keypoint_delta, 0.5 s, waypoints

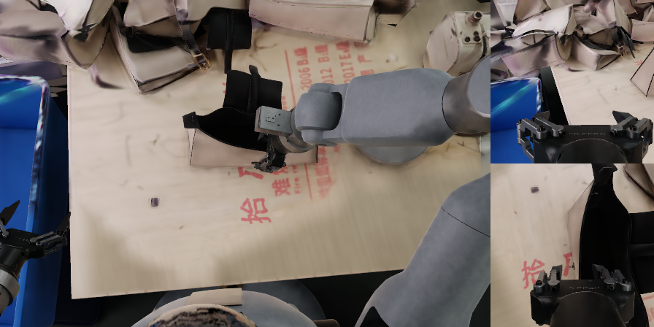R 26 1159 297, -35 94 3, 11 0 99, 50. L -386 1102 179, 18 60 78, 98 -1 -21, 102. Camera 1264, 0 97 23, 100 0 0

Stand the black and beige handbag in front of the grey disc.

R499500500507500550496499450
